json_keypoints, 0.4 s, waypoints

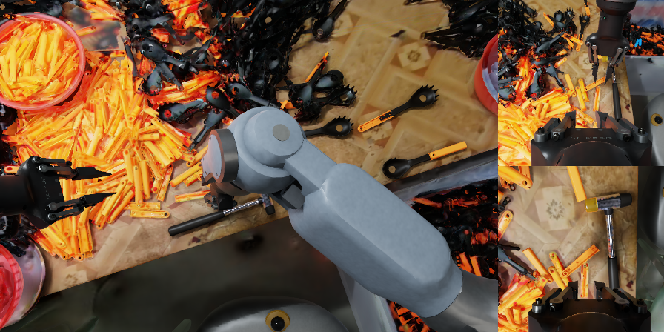R 475 164 52, -6 34 -94, -98 -19 0, 22. L 471 299 172, 20 -54 -82, -94 -34 0, 29. Camera 407 82 736, 17 0 -99, 1 -100 0
{"right": {"points": [482.9, 123.2, 165.1, 496.0, 167.7, 52.4, 454.9, 159.8, 52.3]}, "left": {"points": [447.3, 363.8, 269.8, 448.0, 290.8, 171.5, 494.2, 307.7, 171.6]}}

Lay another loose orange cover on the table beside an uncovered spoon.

{"right": {"points": [480.6, 140.1, 124.2, 493.4, 184.6, 11.6, 452.1, 176.6, 11.6]}, "left": {"points": [447.2, 363.9, 269.8, 447.6, 290.8, 171.4, 494.9, 308.2, 171.5]}}
